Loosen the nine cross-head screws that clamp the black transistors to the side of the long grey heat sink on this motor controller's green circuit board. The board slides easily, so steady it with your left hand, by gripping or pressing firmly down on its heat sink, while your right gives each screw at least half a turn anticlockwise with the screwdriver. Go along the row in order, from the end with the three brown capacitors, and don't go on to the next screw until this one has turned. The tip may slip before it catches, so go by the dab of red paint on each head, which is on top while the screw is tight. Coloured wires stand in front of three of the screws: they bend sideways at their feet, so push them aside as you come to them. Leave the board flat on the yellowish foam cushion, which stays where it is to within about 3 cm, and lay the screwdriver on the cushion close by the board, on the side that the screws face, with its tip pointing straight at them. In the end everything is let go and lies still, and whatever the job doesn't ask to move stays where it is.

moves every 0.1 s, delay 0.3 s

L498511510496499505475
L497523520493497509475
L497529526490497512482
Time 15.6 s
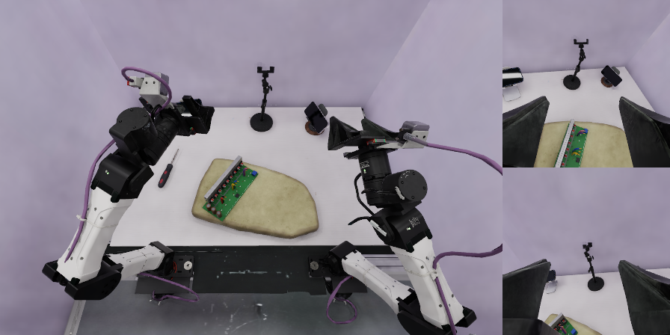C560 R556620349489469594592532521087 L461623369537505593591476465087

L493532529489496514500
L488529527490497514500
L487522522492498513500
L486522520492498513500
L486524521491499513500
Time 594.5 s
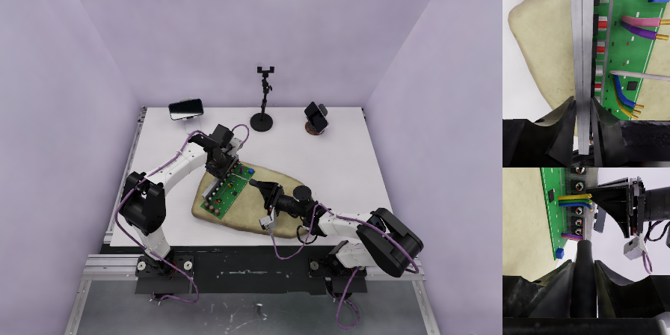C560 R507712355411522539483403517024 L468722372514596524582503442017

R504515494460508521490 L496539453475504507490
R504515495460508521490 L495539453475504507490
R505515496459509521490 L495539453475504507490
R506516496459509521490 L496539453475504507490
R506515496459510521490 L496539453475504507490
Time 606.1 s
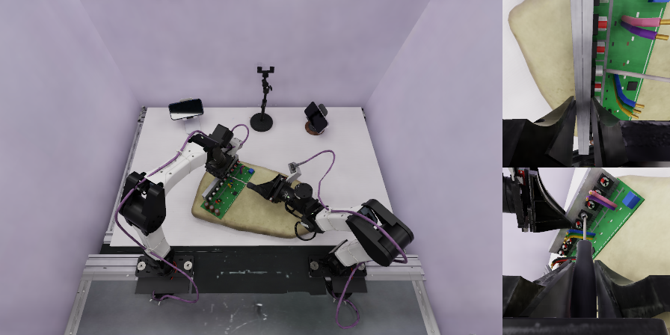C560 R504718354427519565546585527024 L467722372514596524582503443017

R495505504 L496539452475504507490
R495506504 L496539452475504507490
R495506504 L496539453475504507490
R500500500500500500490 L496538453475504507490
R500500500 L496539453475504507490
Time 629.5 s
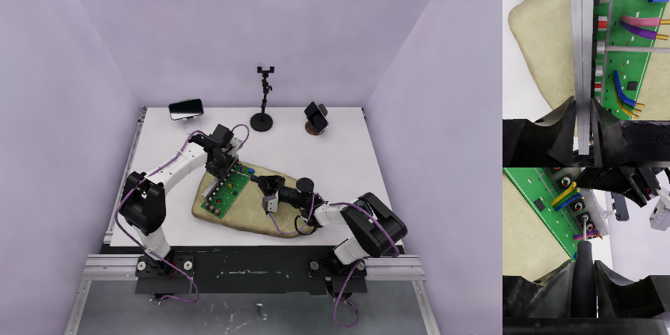C560 R508717361409518537500410544024 L468722372514596524582503443017

R497501504530492480490 L495539453475504507490
R498501504519495487490 L495539452475505507490
R498500504510498492490 L495539453475505507490
R499500504505499496490 L496538453475505507490
R500500500500500500490 L496538453475504507490
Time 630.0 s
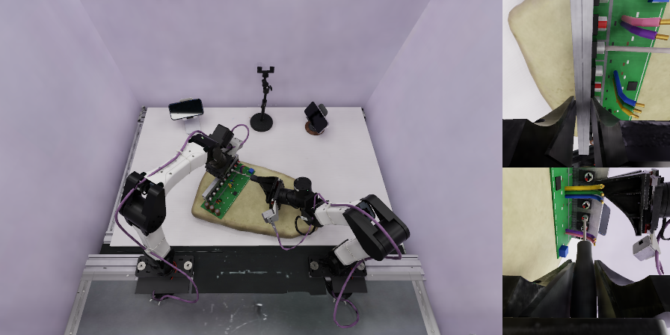C560 R507716361410527534473404504024 L468722372514596524582503443017

R500500500500500500490 L495539453475505507490
L495539452475505507490
L495539452475505507490
L495538453475504507490
L496538453475505507490
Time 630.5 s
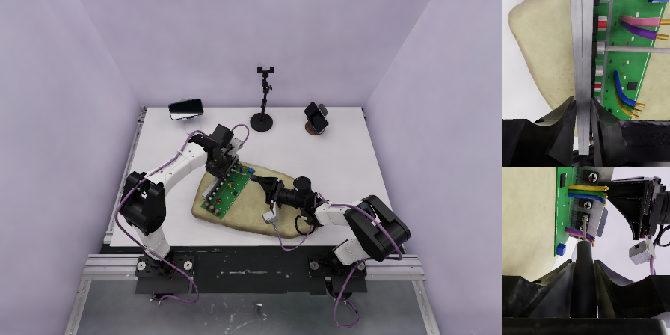C560 R507716361410527534471404500024 L468722372514596524582503443017

L496538453475505507490
L495539452475505507490
L495539452475505507490
L495539452475504507490
L496538453475505507490
L496538453475505507490
R502498498495501502490 L495538453475505507490
R504497497490503504490 L495539452475505507490
R504497496489503505490 L495539452475505507490
R500500500500500500490 L495539452475505507490
R500500500500500500490 L496538453475504507490
L496538453475505507490
L495538453475505507490
L495539452475505507490
R502499499495501503490 L495539452475505507490
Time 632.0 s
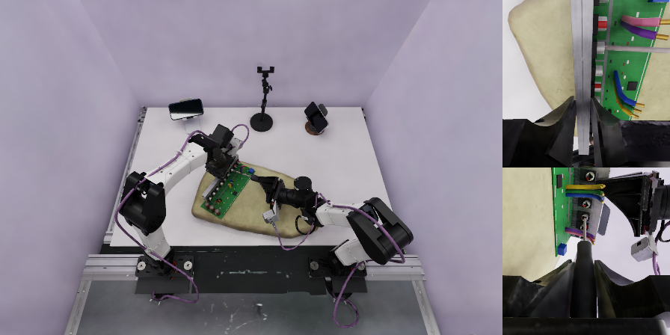C560 R508715361410527535473404506024 L468722372514596524582503443017

R505498498490503506490 L495539453475505507490
R505498498491503505490 L496538453475505507490
R506497495492502505490 L495539453475505507490
R507497493494501503490 L495539453475504507490
R509498492495500503490 L495539452475505507490
R511500492495500503490 L495538453475505507490
R511503491495500503490 L496538453475504507490
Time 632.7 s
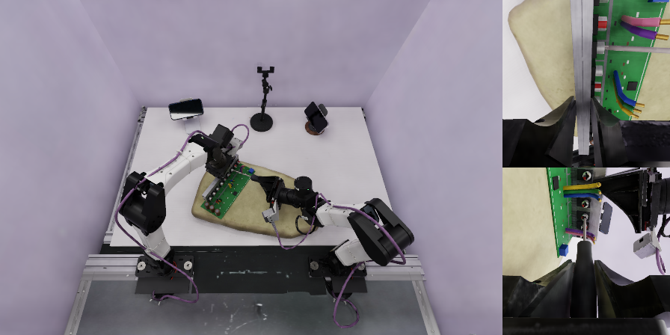C560 R508715361410527535477404513024 L468722372514596524582503443017

R510509489493500501490 L496538453475505507490
R506517488485501504490 L495539453475505507490
R504519489479502507490 L495539452475505508490
R503520490480502506490 L495539452475505508490
R503519491468505514490 L495539453475504507490
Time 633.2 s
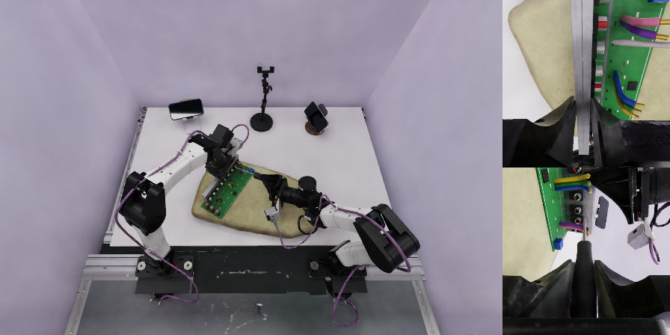C560 R511712361410523538481403514024 L468722372514596524582502443017

R503518491457509522490 L495540452475504508490
R503517491445512529490 L495539452475505508490
R503515492440514533490 L495539453475505507490
R502512492447513529490 L495539453475504507490
R502511491455512525490 L495539452475505507490
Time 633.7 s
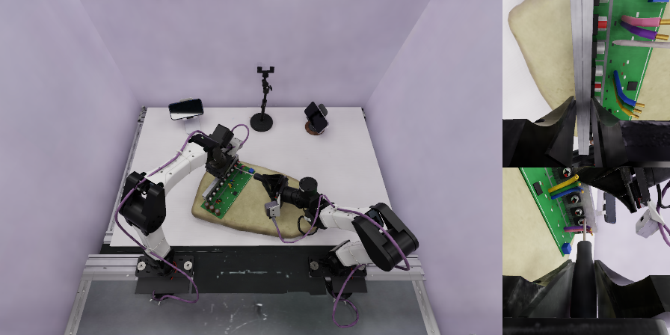C560 R511714361410518539502411545024 L468722372514596524582502443017

R503513492454512524490 L495539453475505507490
R504514493451513526490 L495538453475505507490
R504515495446514529490 L496538453475505507490
R505515495444515530490 L495538453475505507490
R505515495443515531490 L495539452475504507490
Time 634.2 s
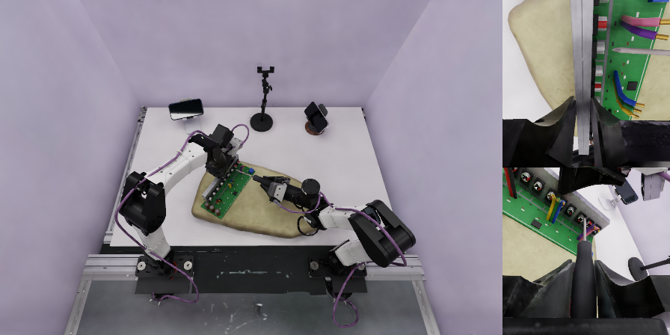C560 R510714360411509545536451579024 L468722372514596524582502443017

R505515495443515532490 L495539452475505508490
R505516496443515532490 L495539453475504507490
R506517497442516532490 L495539453475504507490
R507516497442516532490 L495539452475505507490
R508516497442516532490 L495538453475505507490
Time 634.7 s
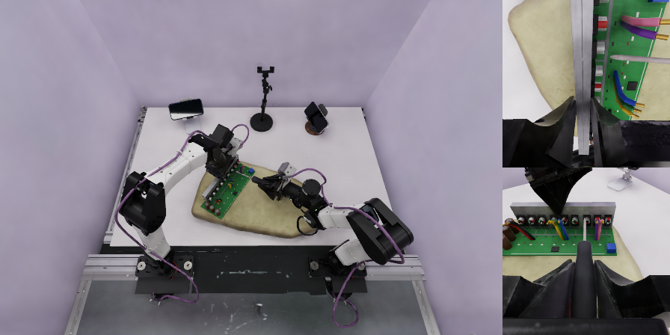C560 R509715358417506555555518581024 L468722372514596524582502443017

R507519500449515526490 L496538453475504507490
R506521502455513521490 L495538453475505507490
R504520503468510513490 L495539452475505507490
R502518504479506507490 L495539452475505507490
R501516504487504503490 L495539453475505507490
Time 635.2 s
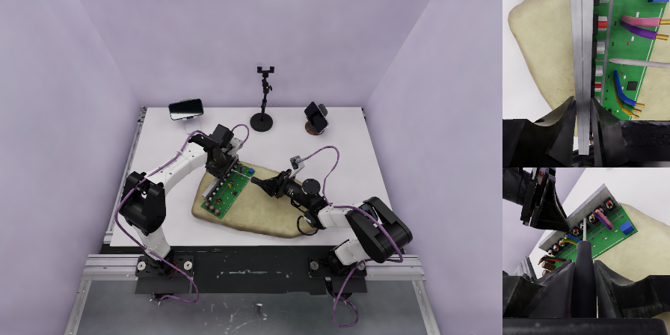C560 R509715358423511563549575546024 L468722372514596524582502443017

R499512504492503501490 L496538453475504507490
R499510504494502500490 L495538453475505507490
R498508504495501500490 L495539453475505507490
R497508504496501500490 L495539452475505507490
R497510503496501499490 L495539453475505507490
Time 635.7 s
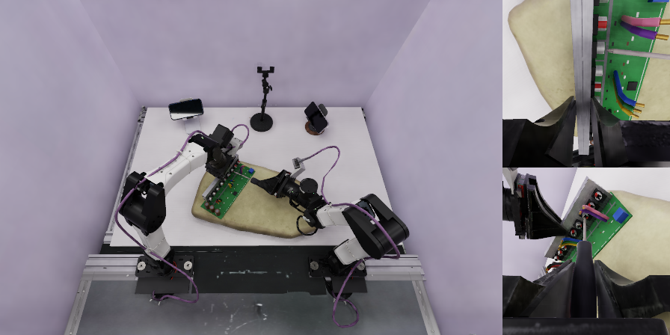C560 R509718359426516565546583531024 L468722372514596524582502443017

R497510502496501499490 L495538453475504507490
R496509503497501499490 L495538453475504507490
R500500500500500500490 L495538453475505507490
L495539453475505507490
L495539452475505507490
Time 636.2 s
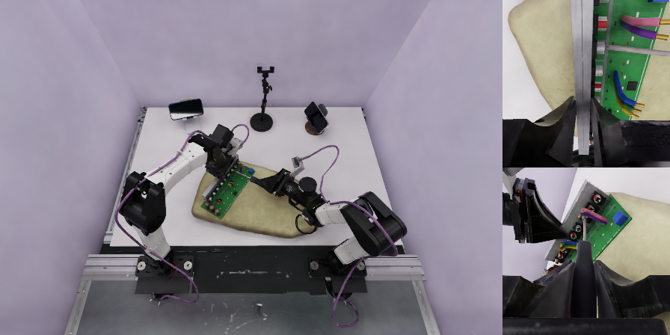C560 R508718360426516565545584530024 L468722372514596524582502443017

L495539452475505507490
R497502499494502503490 L496538453475505507490
R494503499488503506490 L495538453475505507490
R494504500487503506490 L495538453475504507490
R494503500484504508490 L495539452475505507490
R495503500481505510490 L495539452475504507490
R496503501478506513490 L495539453475504507490
R496503500477506514490 L495538453475505507490
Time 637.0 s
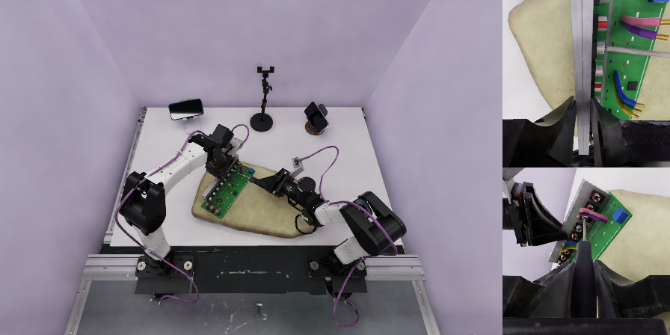C560 R507718360427518566542588522024 L468722372514596524582502443017

R496502500485504508490 L496538453475505507490
R497501499494501503490 L495538453475505507490
R497500499510497493490 L495539452475505507490
R497500498522493485490 L495539452475505507490
R497500498532490479490 L495539453475505507490
